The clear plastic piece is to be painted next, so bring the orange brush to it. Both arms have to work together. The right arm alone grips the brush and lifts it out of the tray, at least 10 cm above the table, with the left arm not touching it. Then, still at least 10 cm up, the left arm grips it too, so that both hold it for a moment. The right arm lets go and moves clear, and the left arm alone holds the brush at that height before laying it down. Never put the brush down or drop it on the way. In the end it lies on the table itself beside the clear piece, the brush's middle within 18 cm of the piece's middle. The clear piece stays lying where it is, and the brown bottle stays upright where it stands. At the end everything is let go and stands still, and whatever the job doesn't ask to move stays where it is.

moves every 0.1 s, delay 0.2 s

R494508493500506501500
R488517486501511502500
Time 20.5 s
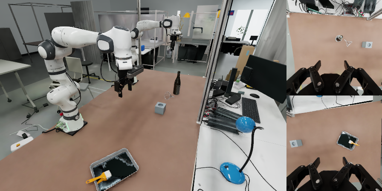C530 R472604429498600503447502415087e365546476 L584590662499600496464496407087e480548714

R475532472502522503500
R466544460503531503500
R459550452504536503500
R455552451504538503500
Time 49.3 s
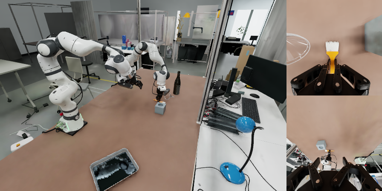C530 R486634514529581551413500550087e353545485 L545714586496600503447500415020e511582677

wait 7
L499499501500500500520
L499499501500500500520
L499499501500500500520
L499499500500500500513
hold
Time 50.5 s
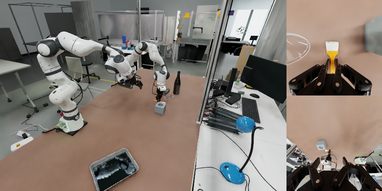C530 R486634514529581551413500550087e353545485 L545714586496600503447500415031e511582677

hold
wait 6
L500487501500500500505
L500474501500500500505
L497451500500500500510
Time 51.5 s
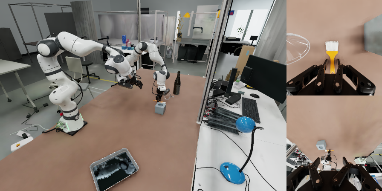C530 R486634514529581551413500550087e353545485 L545714586496600503447500415040e511581677

L495431499500500500505
L490419499499499501540
L487414498499499502537
L486428499499500502537
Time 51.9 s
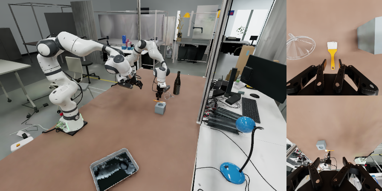C530 R486634514529581551413500550087e353545485 L545700585498600504447502415050e507576680

L486444500499500502531
L490470500499500503523
L493489500499500504514
L496501500499500504506
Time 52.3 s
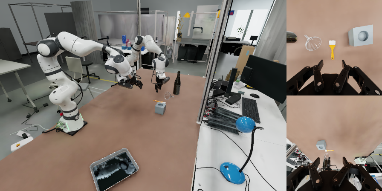C530 R486634514529581551413500550087e353545485 L541677584500600504447503415076e500566685

L497506499499500504500
L497506498498500504500
L497506498498500504500
L498505498498500503500
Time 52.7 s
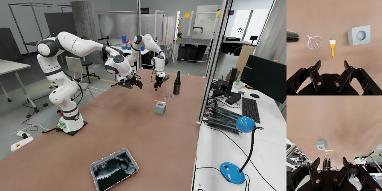C530 R486634514529581551413500550087e353545485 L540675584499600504447503415087e499565686

L499504497
L500503497
L500501496
L500500497
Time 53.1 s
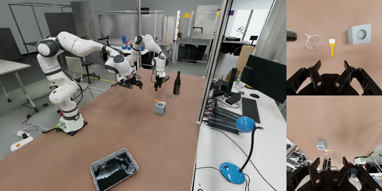C530 R486634514529581551413500550087e353545485 L540676585496600504447501415087e499565686

L500500498
hold
hold
hold
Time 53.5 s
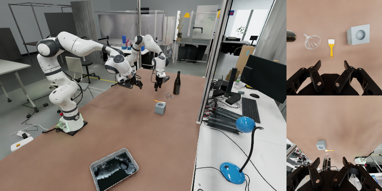C530 R486634514529581551413500550087e353545485 L540676584496600503447500415087e499565686

hold
hold
hold
hold
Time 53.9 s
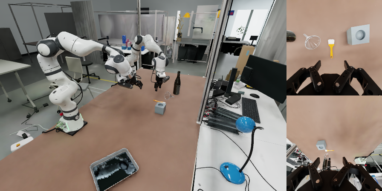C530 R486634514529581551413500550087e353545485 L540676584496600502447500415087e499565686

hold
hold
hold
hold
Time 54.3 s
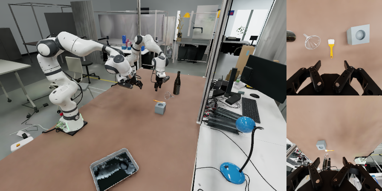C530 R486634514529581551413500550087e353545485 L540676584496600502447500415087e499565686

hold
hold
hold
hold
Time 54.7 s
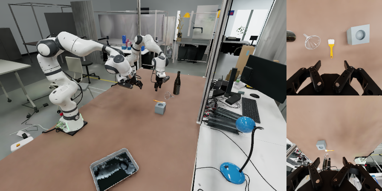C530 R486634514529581551413500550087e353545485 L540676584496600502447500415087e499565686

done
